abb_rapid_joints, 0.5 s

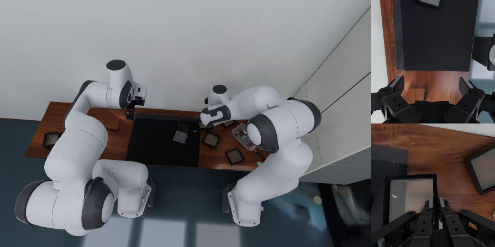R joints 20 8 5 -145 -2 152 -29, 416 -116 89, -2 -1 -100, 18 -98 1, 7. L joints 0 -41 -1 -154 1 113 44, 330 309 311, 1 2 -100, -100 0 -1, 85. Camera -178 17 1156, 47 3 -88, 7 -100 1
T_ROB_R: MoveAbsJ [20.1,8.1,4.5,-144.6,-1.7,151.6,-29.0], vmax, fine, tool0;
T_ROB_R: g_MoveTo 7.1;
T_ROB_L: MoveAbsJ [-0.2,-41.2,-0.6,-154.1,0.8,113.3,44.1], vmax, fine, tool0;
T_ROB_L: g_MoveTo 85.0;

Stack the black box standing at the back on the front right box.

T_ROB_R: MoveAbsJ [20.1,7.5,4.7,-145.2,-1.1,151.5,-29.0], vmax, fine, tool0;
T_ROB_R: g_MoveTo 0.0;
